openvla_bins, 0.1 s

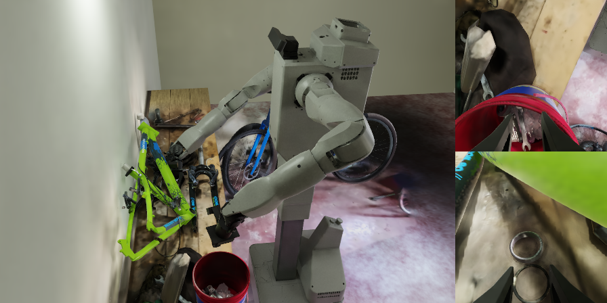R -265 186 2064, 3 88 -48, -100 6 5, 32. L -38 330 1442, -25 62 75, 88 -18 44, 26. Camera 1332, 0 -83 -56

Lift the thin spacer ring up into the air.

128 122 129 129 129 127 55 126 120 137 130 128 141 73
